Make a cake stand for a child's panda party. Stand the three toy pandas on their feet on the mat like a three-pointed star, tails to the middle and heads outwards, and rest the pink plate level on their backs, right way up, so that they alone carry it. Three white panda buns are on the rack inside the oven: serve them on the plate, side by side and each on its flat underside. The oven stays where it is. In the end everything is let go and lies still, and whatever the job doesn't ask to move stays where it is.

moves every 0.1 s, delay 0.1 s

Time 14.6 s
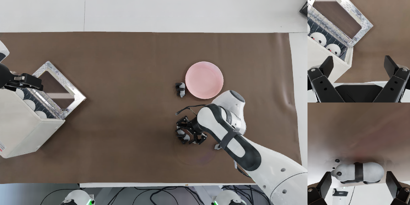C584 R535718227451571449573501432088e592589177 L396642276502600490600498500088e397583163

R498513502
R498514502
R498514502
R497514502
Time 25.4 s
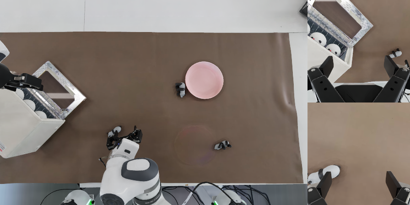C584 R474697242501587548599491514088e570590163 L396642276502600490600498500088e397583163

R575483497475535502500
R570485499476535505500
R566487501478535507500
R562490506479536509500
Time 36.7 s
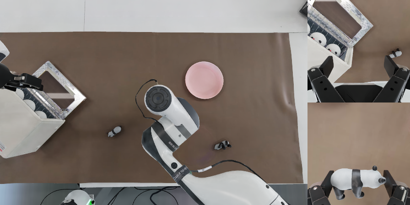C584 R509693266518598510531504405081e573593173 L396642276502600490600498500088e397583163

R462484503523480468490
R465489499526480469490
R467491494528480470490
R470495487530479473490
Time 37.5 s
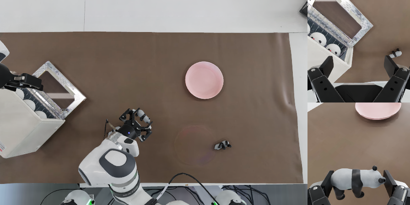C584 R490693254551557565574511433081e552601163 L396642276502600490600498500088e397583163

R481513464536475483490
R484519473530480488490
R488525482523484493490
R491527495515489497490
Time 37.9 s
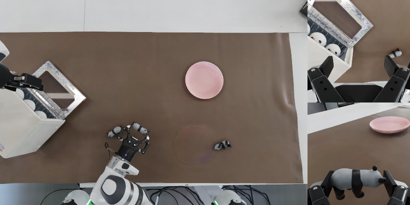C584 R487702242544528585587512452081e545606157 L396642276502600490600498500088e397583163

R493525504510493500490
R494516507507495502490
R491508507506495503490
R487502506506495503490
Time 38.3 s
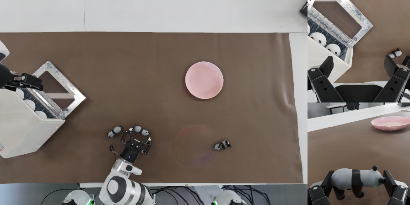C584 R488711242543523587588511454081e540611156 L396642276502600490600498500088e397583163

R486500506505494503490
R486501506505494504490
R486502506505494504490
R486503506505495504490e493506492
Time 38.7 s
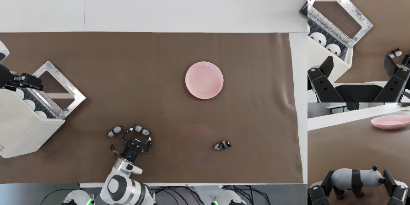C584 R488713242543523587588511454081e539612156 L396642276502600490600498500088e397583163

R486504506505495504490e493507492
R485503505505495504490
R486503503504495504490
R486501502504495504490
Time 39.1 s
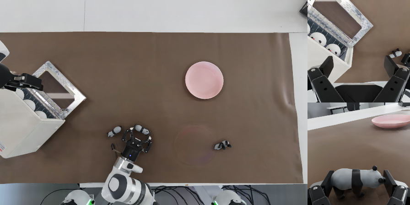C584 R488714243542522588588512454081e538613156 L396642276502600490600498500088e397583163

R487502502503495504490
R487502502503495504490
R487502502503495504490
R487502502503495504490
R487502502503495504490
R488501502503495503490
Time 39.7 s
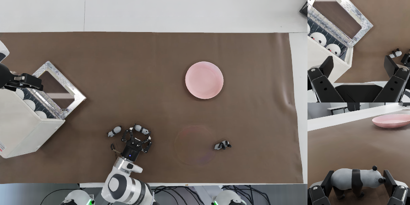C584 R487714243541522589588514456081e538614155 L396642276502600490600498500088e397583163

R491501502502496502490
R492501502502497501490
R493501500
R495501499
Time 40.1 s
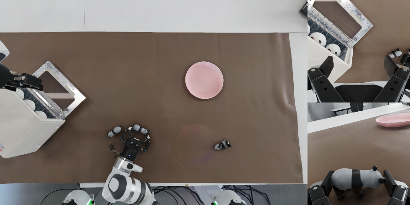C584 R486714243539520590589516458081e537614155 L396642276502600490600498500088e397583163

R497501499
R498501498
R498501498
R498501498
R499500499
R500500499
R500500499500500500514
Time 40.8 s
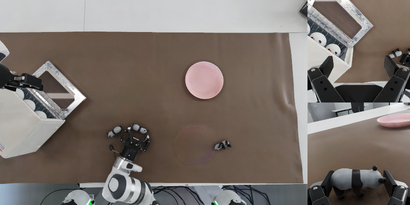C584 R485714244538520590589516458081e537614154 L396642276502600490600498500088e397583163

R500500499500500500508
R500500499500500500508
R501499499500500500505
R504496502
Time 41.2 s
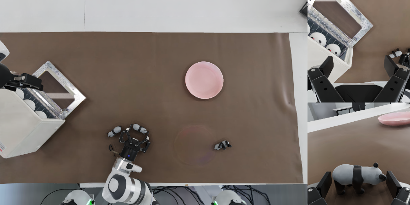C584 R484716243537521591590516459088e537615154 L396642276502600490600498500088e397583163

R505495504
R505494504
R505495504
R505495502
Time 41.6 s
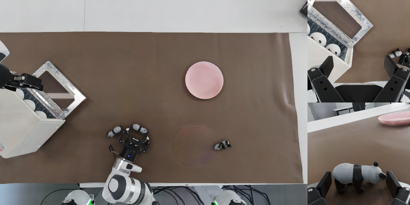C584 R484715243537521590590516459088e536615154 L396642276502600490600498500088e397583163

R504496501
R502497500
R500497497
R499497494
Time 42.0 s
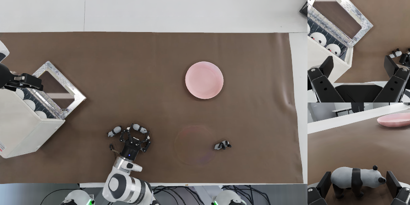C584 R485715244538520590589516458088e536615154 L396642276502600490600498500088e397583163

R495495486
R492494479
R494474473497499501500
R497455471495499502500
R520442470483495506500
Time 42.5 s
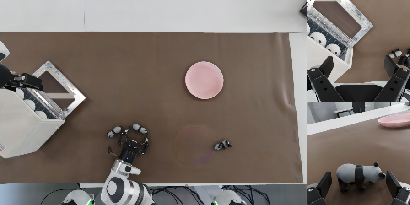C584 R481711240537519591590518460088e540610153 L396642276502600490600498500088e397583163

R545437469472490508500
R568438466461487511500
R583439463456484512500
R589440459454483512500
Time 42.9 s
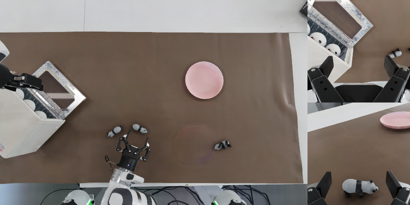C584 R489693236526546585592515464088e563593150 L396642276502600490600498500088e397583163

R587443455454482511500
R582448453455482510500
R574451454456481510500
R567459457457481509500
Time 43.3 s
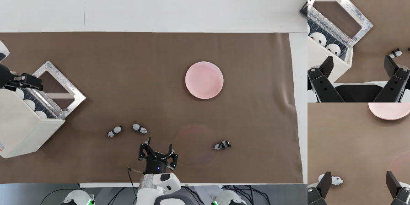C584 R514674228511580558596507472088e605580144 L396642276502600490600498500088e397583163

R561465459457480509500
R557478462456480507500
R552488464456479505500
R546499471456479504500
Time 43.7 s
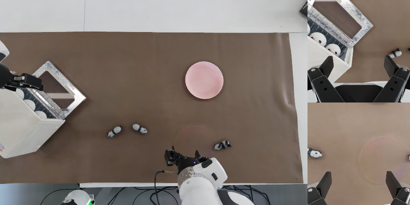C584 R535665220501598520599502486088e631584142 L396642276502600490600498500088e397583163

R541505477457479503500
R538516484457479501500e485496529
R536523489458478500500e463489533
R534533496459479497500
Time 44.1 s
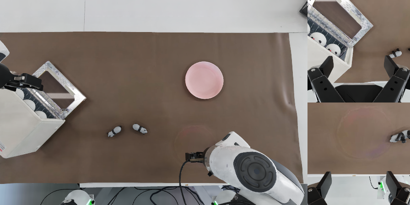C584 R552669215501597477600501506088e634586149 L396642276502600490600498500088e397583163

R533541503460479494500
R528544507463480491500
R517532511474485491500
R514527514479486489500
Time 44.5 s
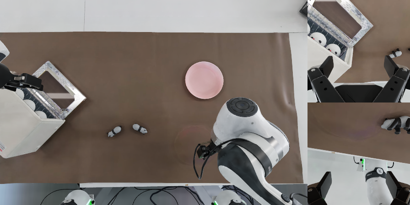C584 R565682213511581442597504524088e615583157 L396642276502600490600498500088e397583163

R509520513484488490500
R511531511483488491500
R515544512483488491500
R511549510487492493500e404543524
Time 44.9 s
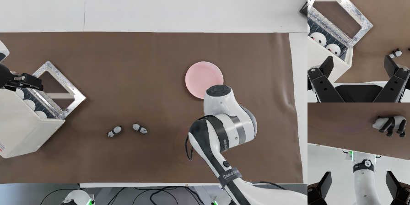C584 R570689215526569433593499536088e581585161 L396642276502600490600498500088e397583163

R506547508491496496500e434538524
R498534505495499500500
R492521506498500503500
R489510506500501506500
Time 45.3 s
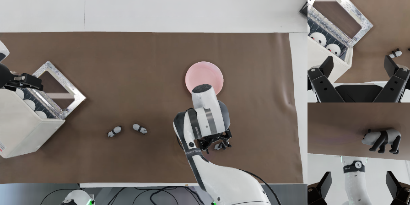C584 R574701215536560429591494541088e562594165 L396642276502600490600498500088e397583163

R488505506501501507500
R489504506501501507500
R490504505501501506500
R490504504501501506500
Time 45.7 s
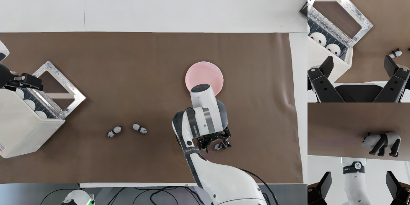C584 R574701216536560429591494541088e561595166 L396642276502600490600498500088e397583163

R490504503501501506500
R492504503500501505500
R495502502500501503500
R497501501
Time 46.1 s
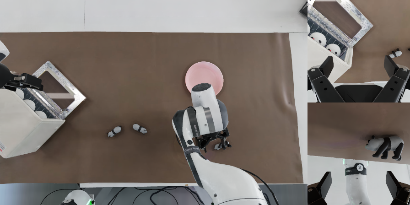C584 R572702216532562429592499540088e561595166 L396642276502600490600498500088e397583163

hold
hold
hold
hold
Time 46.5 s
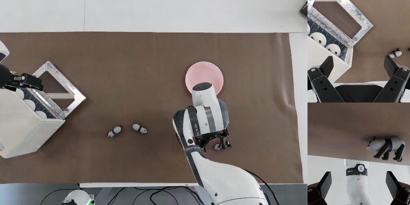C584 R571702217531563429592499540088e562595166 L396642276502600490600498500088e397583163

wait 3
R509501499
R516502498
R535503496500499500500
R553504493
R554508491
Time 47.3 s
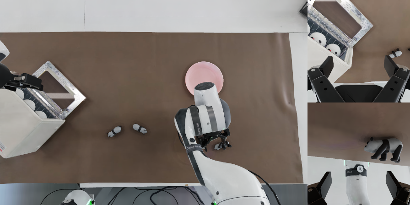C584 R576703217531563429592499539088e562595167 L396642276502600490600498500088e397583163

R544512489
R527512489
R516509491500496500500
R510504493500496499500
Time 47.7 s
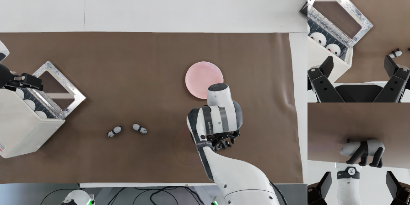C584 R586707216529563428593500538088e563595168 L396642276502600490600498500088e397583163

R507501494500496499500
R507500494500496499500
R507499494500496499500
R507499494499496499500
R507499494499496499500
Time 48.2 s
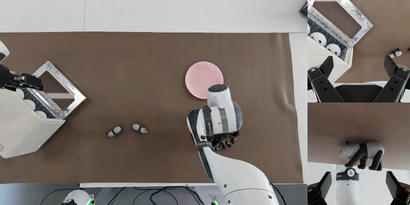C584 R586708216530563429592499539088e563595168 L396642276502600490600498500088e397583163

R506499494499497499500e510493497
R503499495e510493498
R500498496
R499497498
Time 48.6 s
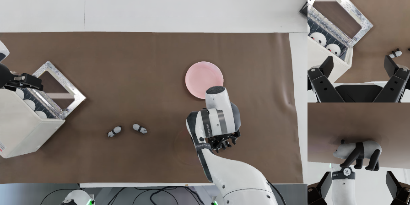C584 R588708215534562429591498542088e564595168 L396642276502600490600498500088e397583163

R499497499
R499498500
hold
hold
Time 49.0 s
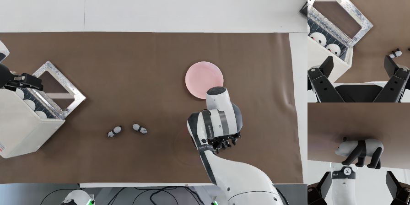C584 R587707214532563429591500541088e566593167 L396642276502600490600498500088e397583163

hold
hold
R500503501
R501504501
